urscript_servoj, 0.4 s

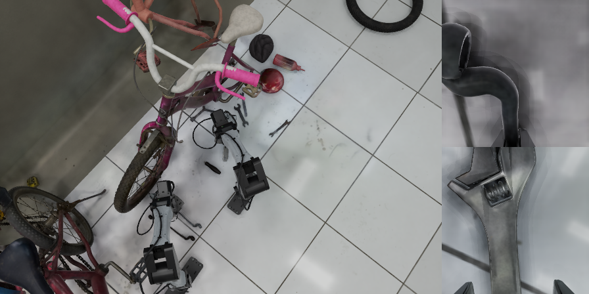R joints -32 84 49 -48 8 29, 208 -386 62, 4 -18 -98, -88 -48 5, 43. L joints -44 106 63 -48 1 -39, 219 13 16, -3 0 -100, -9 -100 1, 6. Camera 6 -77 1420, 15 -18 -97, -81 -59 -1
servoj([-0.5602, 1.4605, 0.8567, -0.8322, 0.1314, 0.5023]) # right
rq_move(143) # right
servoj([-0.7671, 1.8554, 1.0961, -0.8334, 0.0225, -0.6767]) # left
rq_move(240) # left

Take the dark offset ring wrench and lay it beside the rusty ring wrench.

servoj([-0.5620, 1.4807, 0.8674, -0.8231, 0.0941, 0.5026]) # right
rq_move(141) # right
rq_move(255) # left
